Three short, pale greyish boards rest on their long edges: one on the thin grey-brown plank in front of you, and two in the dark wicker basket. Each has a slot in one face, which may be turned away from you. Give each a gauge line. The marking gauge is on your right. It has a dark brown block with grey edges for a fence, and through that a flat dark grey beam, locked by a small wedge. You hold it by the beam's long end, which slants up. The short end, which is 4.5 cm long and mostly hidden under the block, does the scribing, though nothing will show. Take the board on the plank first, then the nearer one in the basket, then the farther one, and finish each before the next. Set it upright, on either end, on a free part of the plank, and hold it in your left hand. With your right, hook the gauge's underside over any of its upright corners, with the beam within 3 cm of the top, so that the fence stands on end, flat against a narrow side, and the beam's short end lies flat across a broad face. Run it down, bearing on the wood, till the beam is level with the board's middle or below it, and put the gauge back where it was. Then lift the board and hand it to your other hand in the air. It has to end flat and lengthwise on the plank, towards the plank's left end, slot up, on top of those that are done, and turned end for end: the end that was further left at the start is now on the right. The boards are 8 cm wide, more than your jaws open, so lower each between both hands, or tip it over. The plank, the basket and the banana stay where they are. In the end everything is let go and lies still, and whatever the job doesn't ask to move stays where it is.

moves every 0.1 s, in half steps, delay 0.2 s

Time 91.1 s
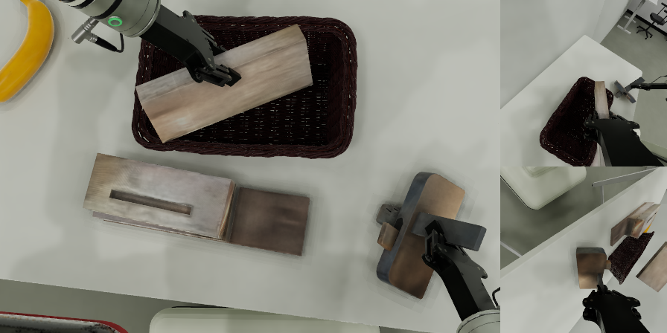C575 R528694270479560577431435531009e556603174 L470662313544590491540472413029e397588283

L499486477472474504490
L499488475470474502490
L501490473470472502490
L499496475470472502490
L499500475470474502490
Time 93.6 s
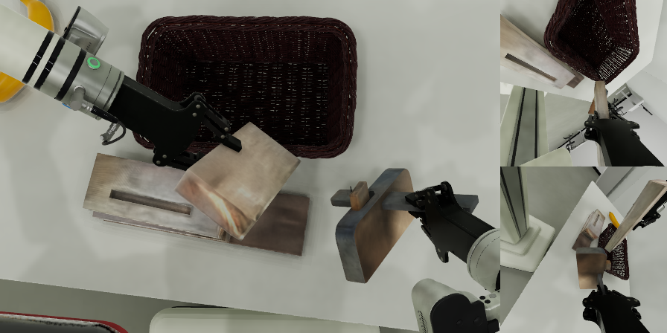C575 R519677275457578545486445582009e571590193 L470661285574557465563459566029e374607274

R483474512478514526492 L498518473470472502490
R482476508478514526492 L496520475470472502490
R480476509478510526492 L495520479470472502490
R478476506475510526492 L497518477470472502490
R475474506474508528492 L495522476472472501490
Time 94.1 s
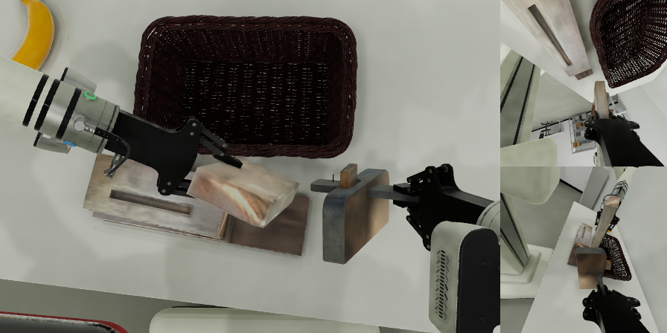C575 R516672277446576536505460592009e573590200 L470665281581551470546478586028e368614267

R475476504475504529492 L495528479473474502490
R472478501477502528492 L495550482479480502490
R469480498477502525492e503510538 L500558486486486500490
R476486499485502516492e502504527 L501544487489492500490
R482490499492500512492 L501534490494496500490
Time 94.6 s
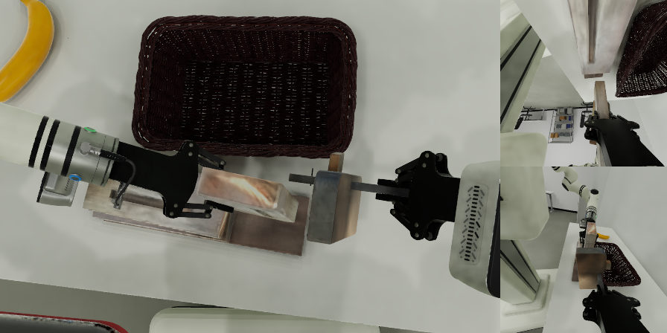C575 R510667277431568523517484597009e574593208 L469673277586547478527497596028e363620259

R483492498493500510492 L501534493
R482492496493500507492 L501534490
R484492496495500506492 L504526490494500500490
R486492498496500507492 L504522490
R490494499497500506492 L503514491
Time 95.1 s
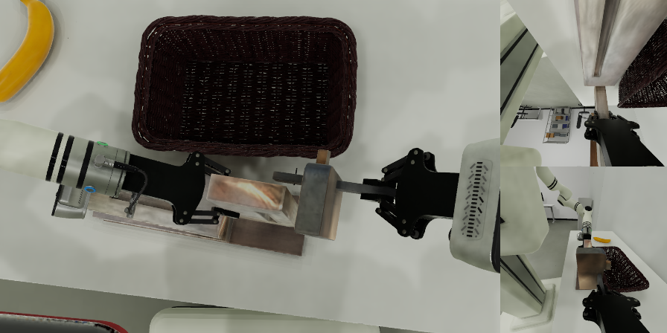C575 R507666277426564519519493598009e574594212 L469682277586547480524499597028e365625256

R489496497 L504510490
R487496496497500503492 L503512491
R487496496 L503514491
R487496499 L504512493
R489496497 L504508493
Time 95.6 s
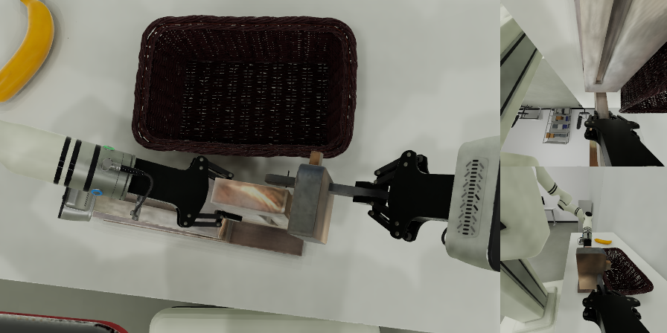C575 R505665276424563518519496598009e574595213 L469686277586547479524500597028e367626256

R493498499 L504502493
L504498493
L503496494
L503496494
L503498494
L503498494
hold
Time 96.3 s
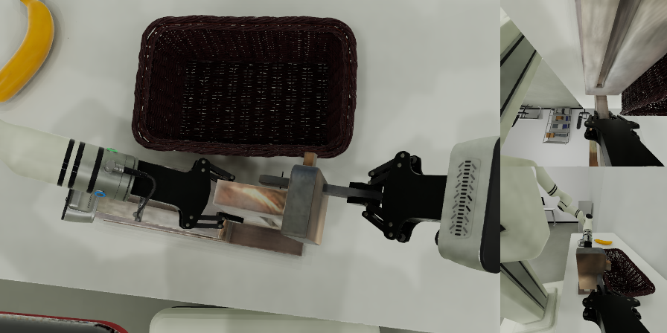C575 R503665276424562517519496598009e574595213 L469688276586547479524500597028e369627255

hold
hold
hold
L500504500
L500506500
L500508500
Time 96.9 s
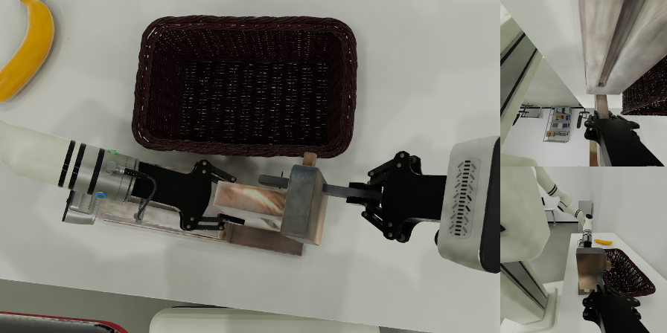C575 R503665276424562517519496598009e574595213 L469688276586546479524501597028e369627255

L501508499
L501510499
L500500500
L500500500500500500490
hold
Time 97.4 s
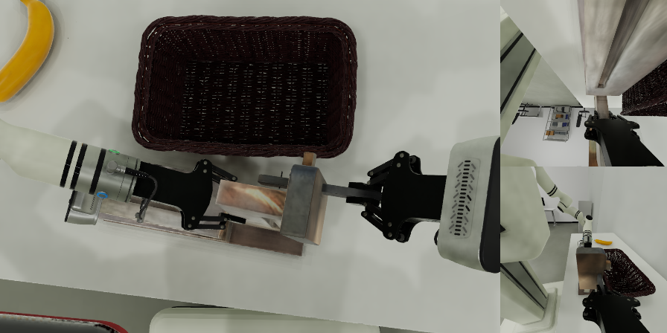C575 R503665276424562517519496598009e574595213 L470688276587545479523501597028e370628255

hold
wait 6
R501500496
R500500492
R500500489
R501500490
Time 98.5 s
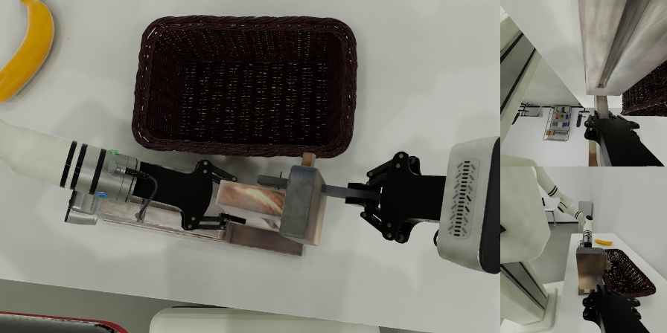C575 R502665275423562517519497598009e574595212 L470688276587545479523501597028e370628255

R503500491
R503500489
R500502486
R500500500
R500500500500500500492
